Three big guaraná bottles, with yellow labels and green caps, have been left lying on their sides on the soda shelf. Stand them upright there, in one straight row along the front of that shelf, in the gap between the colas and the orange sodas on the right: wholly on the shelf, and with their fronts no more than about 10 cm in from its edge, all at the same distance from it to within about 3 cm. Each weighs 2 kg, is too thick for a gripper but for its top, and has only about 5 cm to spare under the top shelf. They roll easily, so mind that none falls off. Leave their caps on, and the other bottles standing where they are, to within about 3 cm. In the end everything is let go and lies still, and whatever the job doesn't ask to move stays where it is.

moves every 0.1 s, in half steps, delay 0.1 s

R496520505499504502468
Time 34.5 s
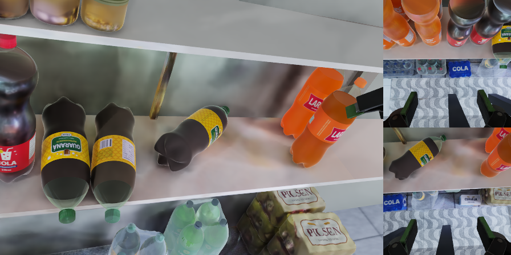C539 R616580386484587546594500533085e652537240 L425582317485589544594499535085e492537183

R494540509500508506468
R491566518500512511471
R486584525500516515480
R489568522499514513489
R492572527499516514500
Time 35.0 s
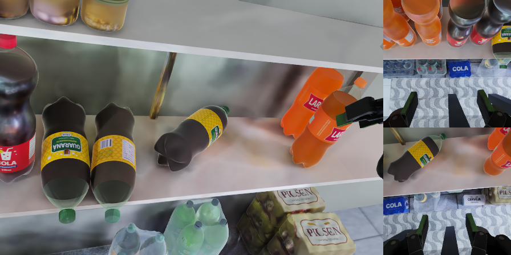C539 R614589388483587546596504529054e652535241 L425582317485589544594499535085e492537183

R491572533500520517500
R491578539501522520500
R491586544500524522500
R490588548497524523500
R488590551497524523500
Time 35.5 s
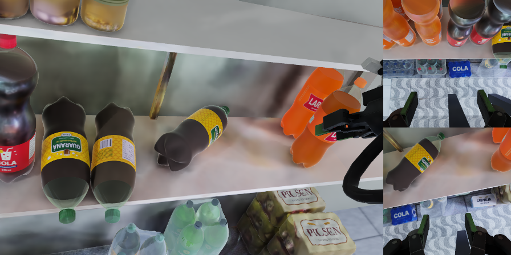C539 R612602393479585548597513518053e650529249 L425582317485589544594499535085e492537183

R488566541497518518500
R482566545496518520500
R478566551497520523500
R475572559499524525500
R482560546499518519500
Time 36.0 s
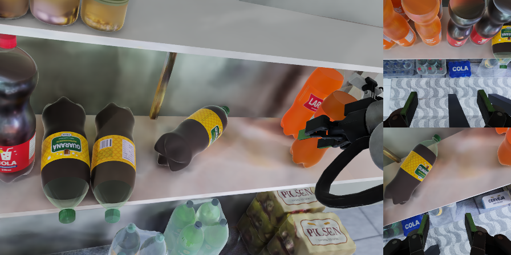C539 R610615400475582551596526506053e650519265 L425582317485589544594499535085e492537183

R481564553497518518500
R482562562498520521500
R479564574499522525500
R480568583499522525500
R482570590497524523500e545522701
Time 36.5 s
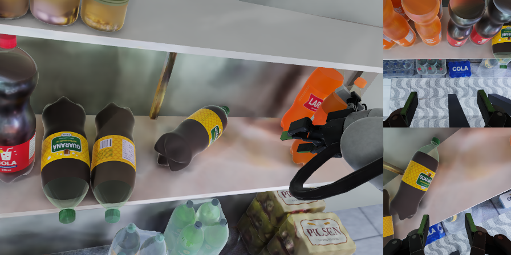C539 R606626408468579553591540494053e656514291 L425582317485589544594499535085e492537183

R481568591499524523500e546538693
R479568597500524528500e556558690
R477572601499524530500e565580689
R475576602498524533500e573598684
R466576603497524540500e585620678
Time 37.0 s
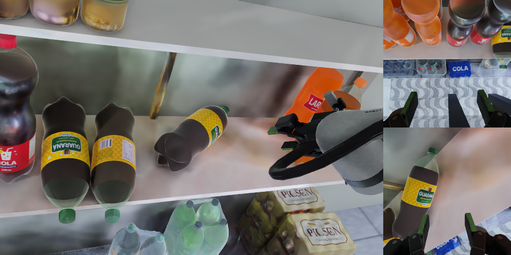C539 R604635421466575557585551484053e663519318 L425582317485589544594499535085e492537183

R460578600498522544500e592638665
R458576595498518544500
R461570594498516542500
R464562597500516543500
R466554596502514539500
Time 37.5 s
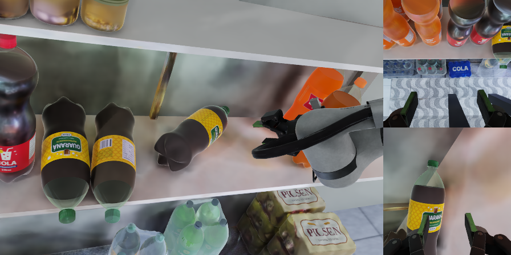C539 R599647437458568560570566473053e673536342 L425582317485589544594499535085e492537183

R465552598504514538500
R467552601505512536500
R468546593505510532500
R470548593507510531500
R470546591508508529500
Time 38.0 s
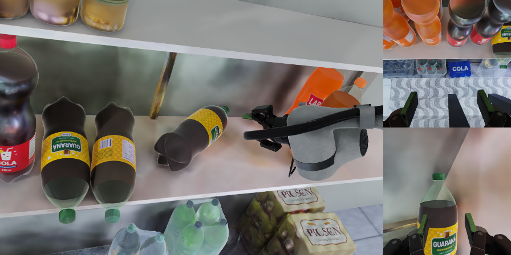C539 R593654452449558564553579470053e683559354 L425582317485589544594499535085e492537183

R473542584509506525500
R475540574509504521500
R478538562509502516500
R479532552509500514500
R482528545508498512500
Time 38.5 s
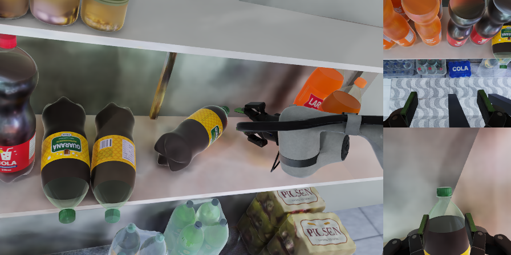C539 R590659463444549567541587471053e686579359 L425582317485589544594499535085e492537183

R486522535507498509500
R490520530506498507500
R489516528507498505500
R487512527507498505500
R487512527507498505500
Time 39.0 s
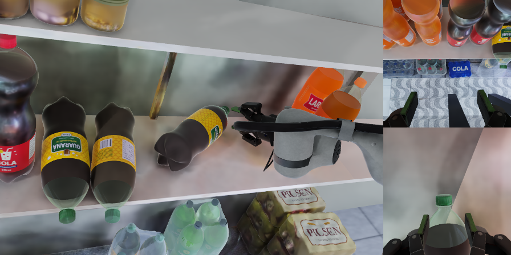C539 R588663468442544569536589473053e686589360 L425582317485589544594499535085e492537183

R486510525507498505500
R490508520506498502500
R490504515
R491500512
R492498510
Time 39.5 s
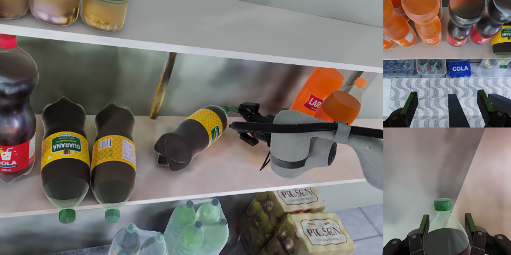C539 R587664470442542569535590475053e686593360 L425582317485589544594499535085e492537183

R493498508
R494498509
R495498507
R496500505
R497500503
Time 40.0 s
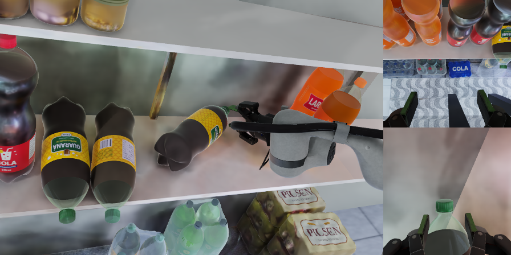C539 R587664471441541569535591476053e686594360 L425582317485589544594499535085e492537183

hold
hold
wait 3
R492504514
R483508528
R475514537
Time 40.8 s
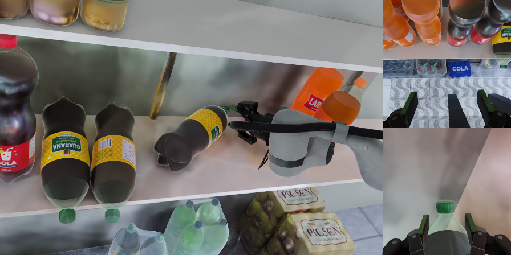C539 R586664472441541569535591477053e685595361 L425582317485589544594499535085e492537183

R469518541
R472520538500500500492
R476520534499502502492
R485518526497502501494
R491514522e480504513
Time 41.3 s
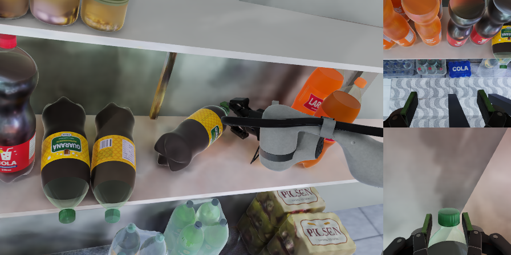C539 R581667478440540569536591478045e679597365 L425582317485589544594499535085e492537183

R497508514497502501460
R501504509497502501460
R503504503497502501460
R504500501499502502466
R505490498499500497468
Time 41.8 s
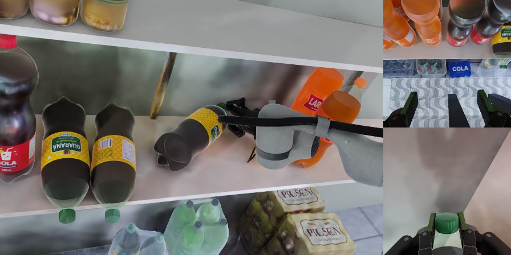C539 R579668480440541569536591478032e677598366 L425582317485589544594499535085e492537183

R509482495498500493468e493446508
R514468486497500486468e490412509
R519454480497500480490
R525440469496500477490
R530426462497500475490
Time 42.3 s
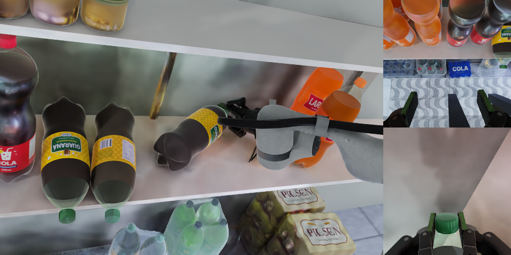C539 R580668479441543569538589477032e677594367 L425582317485589544594499535085e492537183

R531424459497500475490
R531428459496500477490
R527444465496502483490
R523456475498504488490
R518468481499504491490
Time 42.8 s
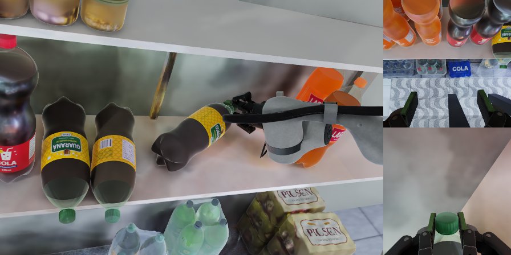C539 R583660475444550567547585476032e675578366 L425582317485589544594499535085e492537183

R514474486500504494490
R513476490500504496490
R511476489500504496490
R510476491
R507478494
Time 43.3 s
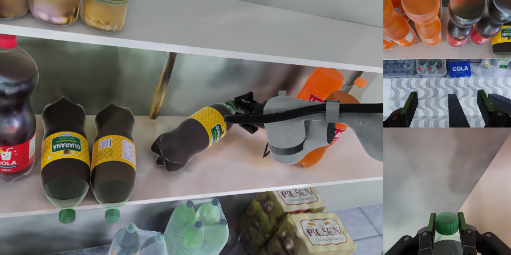C539 R584659474446551567548584475032e675574366 L425582317485589544594499535085e492537183

R505482498
R504490501
R502496505
R503500508
R503502510
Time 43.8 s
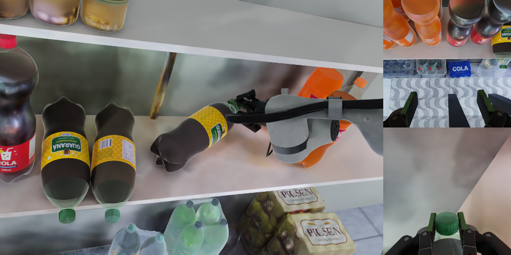C539 R585656472447552567550583475032e674570365 L425582317485589544594499535085e492537183

R501502509
R501500509
R501500509
R501500509
R501500509
R501500509
R501500509
R501500509
R500500506
R499498504
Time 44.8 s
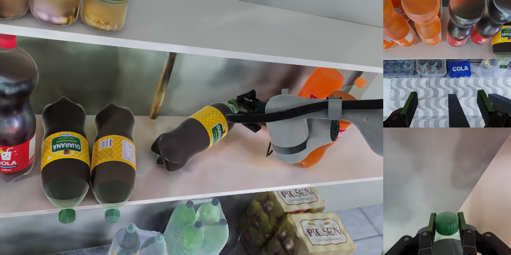C539 R585657473447552567549583474032e674570365 L425582317485589544594499535085e492537183

R497498503
R496498500
R496498500
R496498499
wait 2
R504488489500500496490
R511476478498500493490
R521462463496502490490
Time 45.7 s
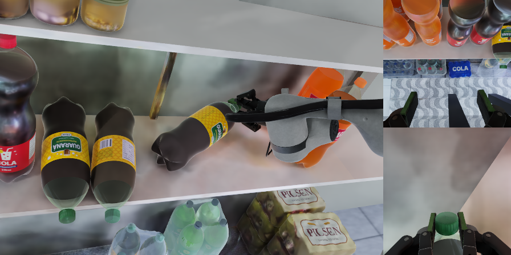C539 R585656474447552567550583475032e674570365 L425582317485589544594499535085e492537183

R534452447493504486490
R547440426490506483490
R557432411486508481490
R565432397483510483490
R570436388482514484490
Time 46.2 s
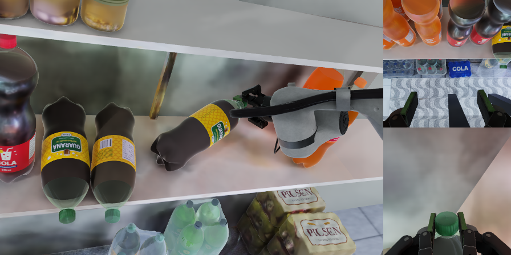C539 R587648468451555567554580473032e673558361 L425582317485589544594499535085e492537183

R571444382482514486490
R571450380483516489490
R558466402485514490490
R555470404486514492490
R553470405488514493490
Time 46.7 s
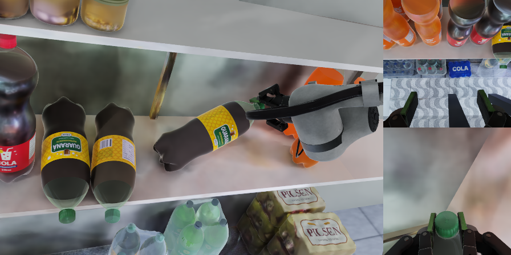C539 R594637454457561566556576467032e672540347 L425582317485589544594499535085e492537183

R547478420490514494490
R546476415490514494490
R546472411492514493490
R540478426492514493490
R538474420495512491490
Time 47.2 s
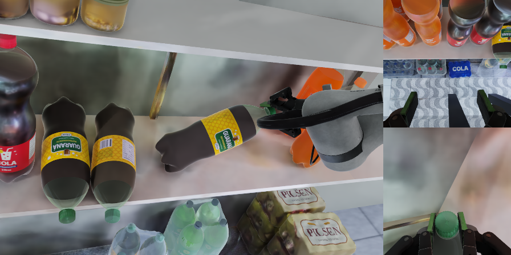C539 R598630441459563566556575464032e671529334 L425582317485589544594499535085e492537183

R535472417497512490490
R525462411503508486490
R517458408509504482490
R506456414513500477490
R496454423518496475490e438454402
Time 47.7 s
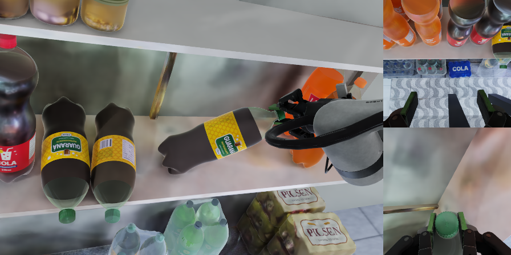C539 R597621427462563568562572469032e666520318 L425582317485589544594499535085e492537183

R486454437522492472490e436462417
R483454450523492470490
R481458462523492470490
R479458472523490468490
R477460482526488467490
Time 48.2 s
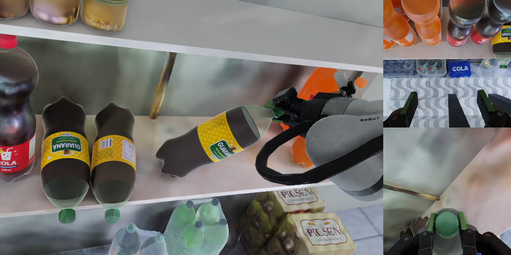C539 R587611416465559573577563486032e654513304 L425582317485589544594499535085e492537183

R477462489526488467490
R475464497527488465490
R474464505527490465490
R469462513527492464490
R468462522527494464490
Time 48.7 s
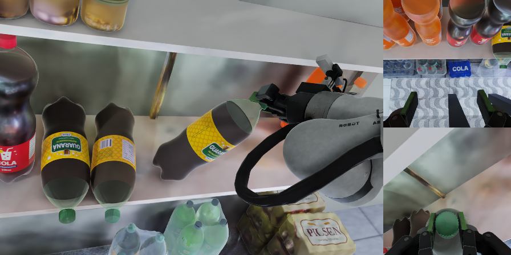C539 R574603410465554577588547507032e643511300 L425582317485589544594499535085e492537183

R465464529529496464490
R462464537529498464490
R462466541528498466490e387508481
R460466542529500464490e383514480
R460468542530500467490e384520478
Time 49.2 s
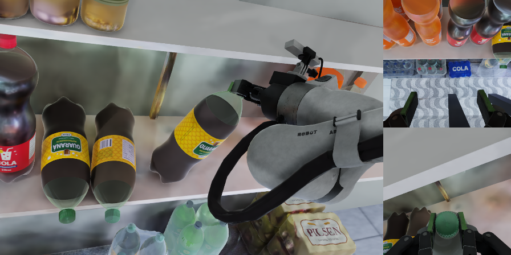C539 R559599409467549580593529521032e626510295 L425582317485589544594499535085e492537183

R464468542528502468490e384524471
R473470541527504470490e393526471
R479472541526504474490e399530467
R488472541525506475490e404532455
R502472538521508478490e412534446
